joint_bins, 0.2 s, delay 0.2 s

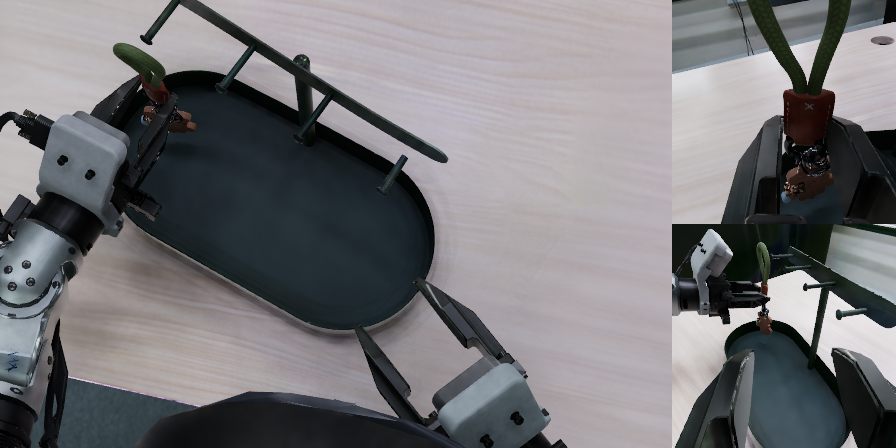R joints -2 -49 47 -35 19 -4 -4, 184 -8 206, 62 76 -18, 77 -63 0, 42. L joints -3 23 5 15 -13 -16 -20, 310 209 117, 95 -22 -20, -25 -96 -13, 23. Camera 114 16 807, 19 5 -98, 25 -97 0

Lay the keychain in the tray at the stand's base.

128 128 128 128 128 128 128 131 128 128 128 128 128 128 128 0
